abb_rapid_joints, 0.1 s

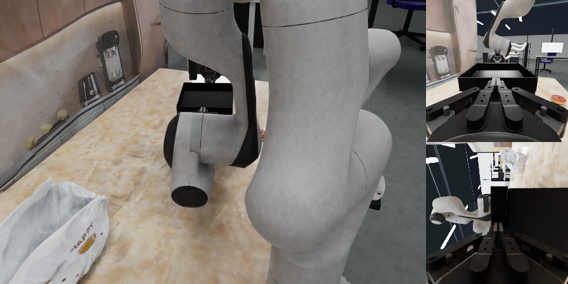R joints -41 44 1 -101 38 61 -113, 389 -336 165, -31 95 1, -1 1 -100, 1. L joints -21 14 -8 -159 -137 96 132, 332 -153 166, 32 -95 0, -95 -32 0, 1. Camera -3 623 631, 31 -78 -55, -93 -37 0
T_ROB_R: MoveAbsJ [-40.8,43.9,0.8,-100.8,37.7,60.7,-113.4], vmax, fine, tool0;
T_ROB_R: g_MoveTo 1.3;
T_ROB_L: MoveAbsJ [-20.8,14.3,-8.0,-159.3,-136.6,95.9,131.8], vmax, fine, tool0;
T_ROB_L: g_MoveTo 1.5;

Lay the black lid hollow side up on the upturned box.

T_ROB_R: MoveAbsJ [-40.8,44.2,1.0,-100.7,37.5,60.5,-113.8], vmax, fine, tool0;
T_ROB_R: g_MoveTo 41.5;
T_ROB_L: MoveAbsJ [-20.9,14.5,-7.9,-158.9,-135.7,96.0,131.5], vmax, fine, tool0;
T_ROB_L: g_MoveTo 41.5;
